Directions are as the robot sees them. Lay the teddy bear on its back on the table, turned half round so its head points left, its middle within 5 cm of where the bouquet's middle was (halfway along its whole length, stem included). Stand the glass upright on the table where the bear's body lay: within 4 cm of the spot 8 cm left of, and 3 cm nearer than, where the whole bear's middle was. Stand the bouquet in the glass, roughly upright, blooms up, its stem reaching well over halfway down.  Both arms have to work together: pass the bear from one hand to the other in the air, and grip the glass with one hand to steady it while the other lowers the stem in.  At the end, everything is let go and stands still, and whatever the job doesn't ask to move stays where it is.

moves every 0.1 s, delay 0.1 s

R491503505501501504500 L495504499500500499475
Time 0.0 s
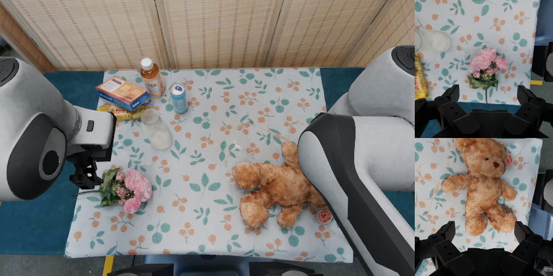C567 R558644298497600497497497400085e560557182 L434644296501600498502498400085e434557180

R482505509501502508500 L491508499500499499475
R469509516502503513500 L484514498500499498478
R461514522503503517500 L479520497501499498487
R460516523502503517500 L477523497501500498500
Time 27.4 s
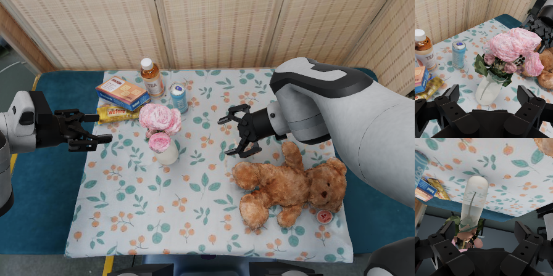C567 R507671324419558492523518404085e556554241 L430648324570563535560475424085e419552203

R549514508508474491500 L507477498485483510500
R549515508507473491500 L507478499485483510500
R550515508507473491500 L506479499485483510500
R550514508507473491500 L505478501485483510500
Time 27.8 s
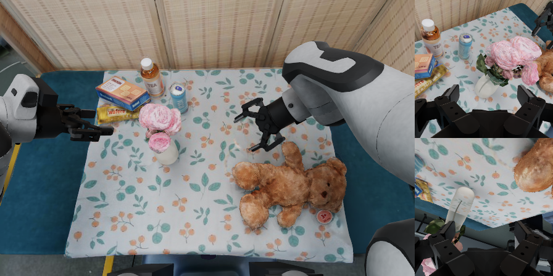C567 R522670325430568479547523415085e558554243 L432641323557575533572473436085e423553194

R550514509507473491500 L504477502485483510500
R550513508507473491500 L504476503485483510500
R551513508506473491500 L505476503485483510500
R551513507506473491500 L506475502484483509500
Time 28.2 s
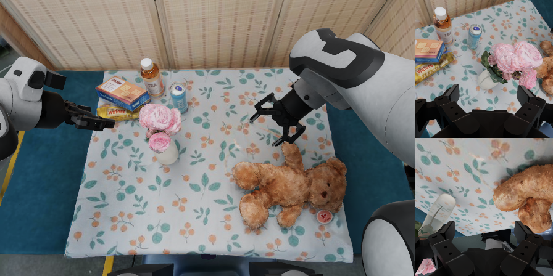C567 R537671327444578471569524432085e558555246 L433634323543585530583476450085e429553191

R552512507506473491500 L506475502484484509500
R551513507506473491500 L506475502484484509500
R550514506506473491500 L506475503484484510500
R546518504505473491500 L506476505483484510500
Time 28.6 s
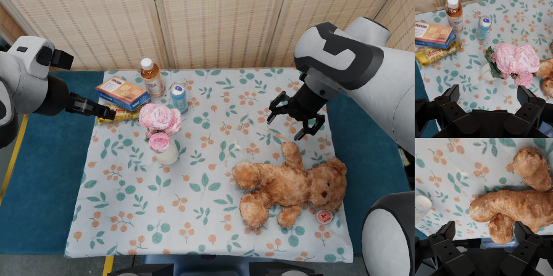C567 R552671328461586466586521454085e559556247 L434626323529593523591480465085e433553191

R542522504506474491500 L507477506483484510500
R536530503507474491500 L507477508483484509500
R531537501507474491500 L507477509484484509500
R522544495507474491500 L507478510484484509500
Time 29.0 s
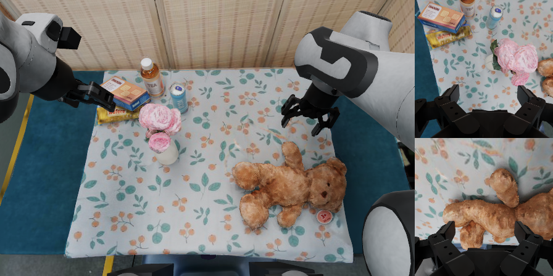C567 R564673329479592466597515479085e559556247 L436619322516598513597487480085e437552194

R513547492505477491500 L506481510486486508500
R506546490504480493500 L506484510488488507500
R503541491503483494500 L506488510489490505500
R503535492503486495500 L506490509491491504500
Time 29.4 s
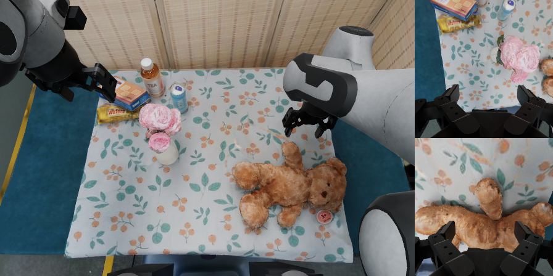C567 R568682328493595470600507500085e558556247 L436613322506600502599494492085e438551201

R503531493502488496500 L506492508492492503500
R503527494501490497500 L506494507494493502500
R503525494501491497500 L506495506495494502500
R503524495501492497500 L505496506495494502500
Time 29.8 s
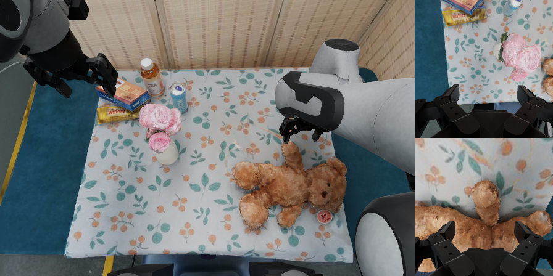C567 R569687327500596473599503510085e557556247 L437610323502600497600498497085e438550205

R503523495500492498500 L506496506495494502500
R502523494500492498500 L506496506495495502500
R502520495500494498500 L506497506496496501500
R502518496499496498500 L506499506497496500500
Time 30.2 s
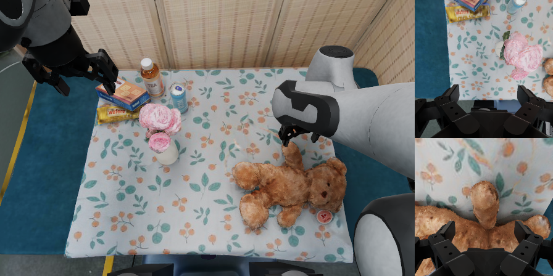C567 R569690326503597475599501515085e557556247 L437608323500600494600500500085e438550207

R502516497499497499500 L505501506498497500500
R502515498499497499500 L505501505498497500500
R502514498499497499500 L505501504498497500500
R502514497498497499500 L506501504498497500500
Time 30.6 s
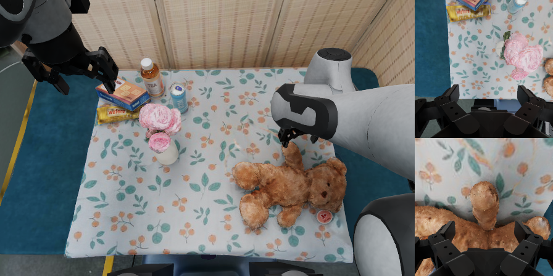C567 R569691326504597476599500516085e557556248 L437608323500600493600501501085e438550208

R502513497 L505501504
R502510499 L504501504
R501506501 L502501502
R501502502
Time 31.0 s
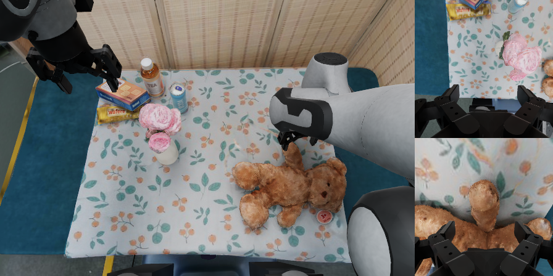C567 R569694325505597474598500519085e556557249 L438608324499600491600501503085e438550210

R500499503
R500497503
R500497503
R500497501
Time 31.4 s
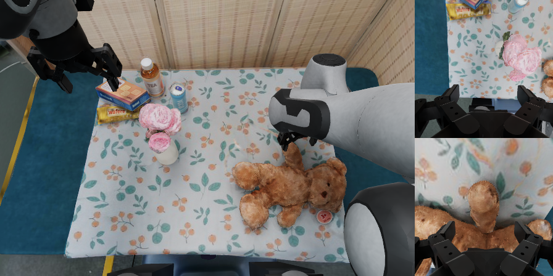C567 R569695325505597474598500519085e556557250 L438608325500600491600501504085e438550211

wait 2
R500499498
R500499498
R500499498
R501507496
R501515494
R502528491
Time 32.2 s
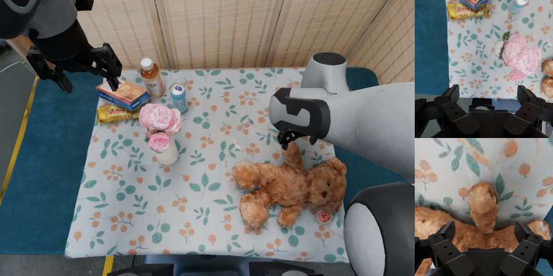C567 R569694325505597475598500519085e556557251 L438608325500600491600501504085e438550211

R502537490
R502541491
R501533494
R501528496
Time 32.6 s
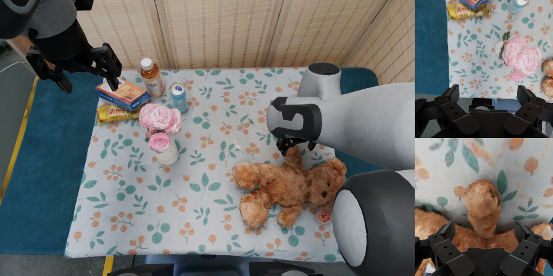C567 R570702322507596473598499520085e555559254 L438608324499600491600501504085e438550211

R500523498502501502500
R500520498503501502500
R500519498503501502500
R500517498502501502500
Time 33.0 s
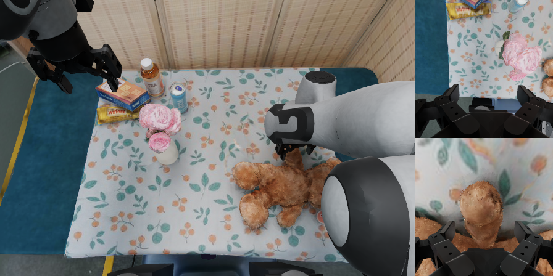C567 R571708321507596473598499520085e554562258 L438608324499600491600501504085e438550211

R499516498502501502500
R499515498502501502500
R499515498502502502500
R499514498502502502500
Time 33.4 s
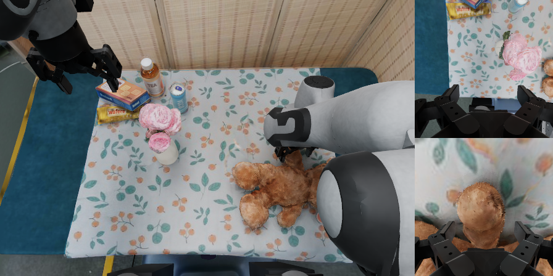C567 R571711321507596473598499520085e553563260 L438608324500600491600501504085e438550210

R500511499502501501500
R500508500
R499506500502501501500
R499505501503501502500
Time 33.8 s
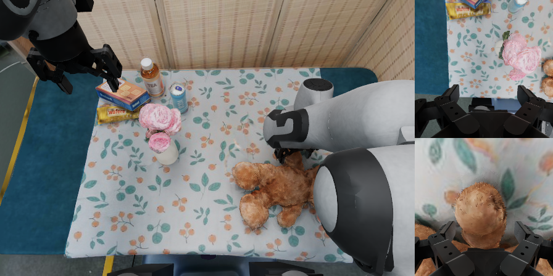C567 R571713320507596472598499520085e553564262 L439608324500600491600501504085e438550210

R499504501503501502500
R499504500
R500503499
hold
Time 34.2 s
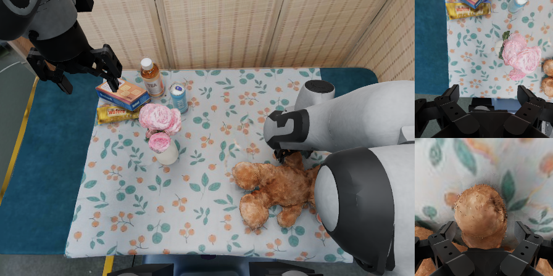C567 R571714320505596474598500519085e554564262 L439608324500600491600501504085e438550210

hold
hold
hold
hold
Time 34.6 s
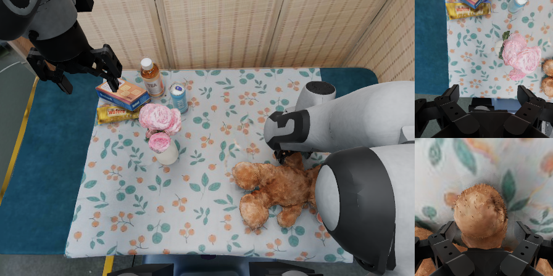C567 R571715320505597475598500519085e554564262 L439608324500600491600501504085e438550210

R500500500500500500460 L499500501500500499487
R500500500500500499460 L499500501500500499487
R500500500500500499460 L499500501500500500490
R500500500500500499460
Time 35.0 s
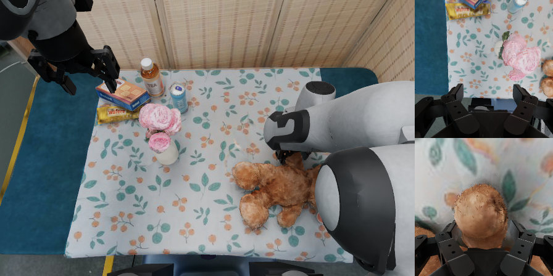C567 R571715320505597475598500519068e554564262 L438608324500600491600500504072e438550210

R500500500499500499460
R500500500499500499460
R500500499499500500460
R500500499499500500460
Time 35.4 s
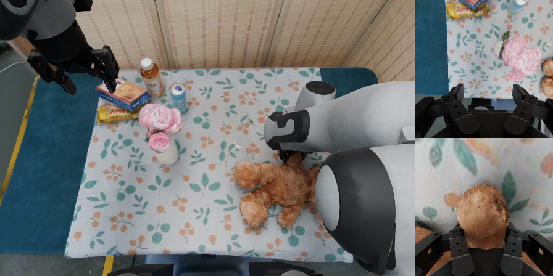C567 R571715320505597475598500519047e554564262 L438608324500600491600500504072e438550210

R500500499499500500460
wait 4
R500487499 L505501501500499499500
R500475499 L509502501499497498500
R498461500500504499490 L515503501499494496500
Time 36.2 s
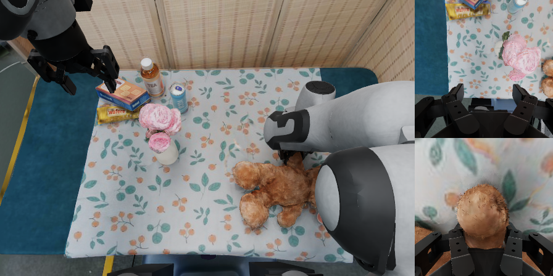C567 R571714320505596474598500519047e554563261 L438608324500600491600500504072e438550210

R496447501501509499490 L521504501499491495500
R495440500502512500490 L523504501499489494500
R491438499502518500490 L527504501499487493500
R489440497502522500490 L530505501498485492500
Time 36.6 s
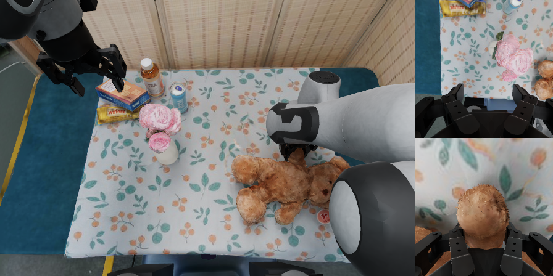C567 R569704321503596473599500511047e555560255 L443609325505599491599495509072e438550211

R488443495501526500490 L532505501498484492500
R486446495501528500490 L534506501498483492500
R485447495501529500490 L534506501498483492500
R484448495501530501490 L535506501498483491500
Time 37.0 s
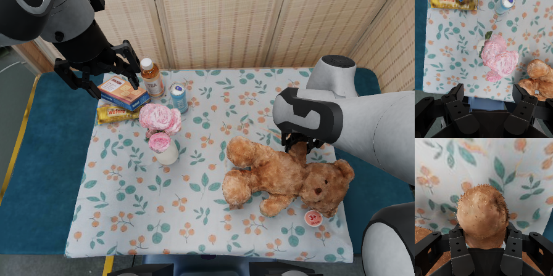C567 R567690320498596473599499487047e558555244 L451610325514599491597488522072e438550211

R482448496502530502490 L534506501497483491500
R482448496502530502490 L534505500497483491500
R482447496502530502490 L534505500497483492500
R482447495502530502490 L535505500498483492500
